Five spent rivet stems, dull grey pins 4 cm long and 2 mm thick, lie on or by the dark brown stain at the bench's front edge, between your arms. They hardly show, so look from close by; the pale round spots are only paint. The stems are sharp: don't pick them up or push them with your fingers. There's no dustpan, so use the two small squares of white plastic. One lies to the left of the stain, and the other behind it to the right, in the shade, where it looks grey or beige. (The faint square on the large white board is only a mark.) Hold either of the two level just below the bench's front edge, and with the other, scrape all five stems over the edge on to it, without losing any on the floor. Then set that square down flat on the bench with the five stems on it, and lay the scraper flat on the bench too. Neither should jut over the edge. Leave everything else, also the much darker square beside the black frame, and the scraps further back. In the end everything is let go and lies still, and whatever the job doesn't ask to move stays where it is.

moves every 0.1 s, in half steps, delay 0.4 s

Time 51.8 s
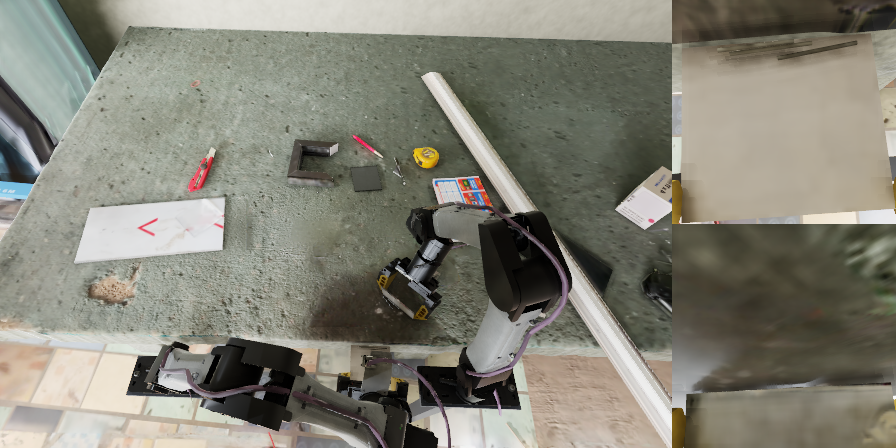C558 R537705322465582455575495434090 L521713284507578563600499490090

R463502471505474503490
R463502471505474503490
R465502469505476503490
R467502469505476503490 L498502502
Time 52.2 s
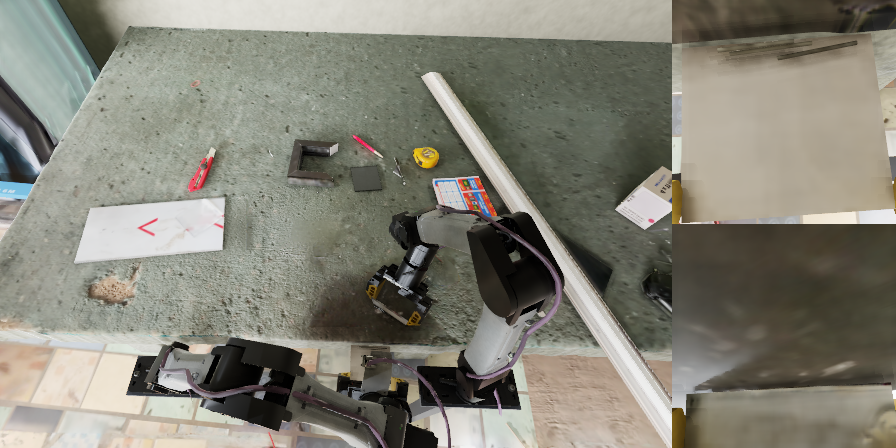C558 R533705318470582451581495442090 L521713284507578563600499490090

R466502467505474503490
R466502463505472503490 L498502502
R465502455505470503490 L498502502
R464500453503468504490
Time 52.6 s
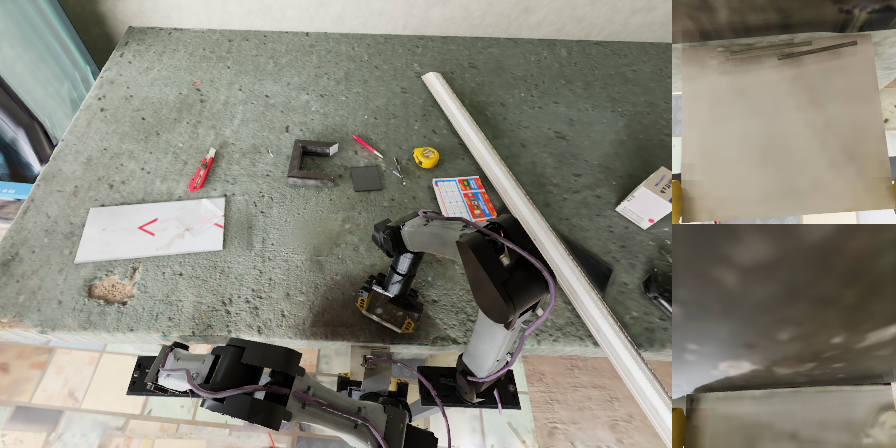C558 R528705312477582448588495453090 L521713284507578563600499490090

R466500449503468504490
R467500446503468504490 L498502502
R476498465503478504490
R485496484503488506490 L498502502
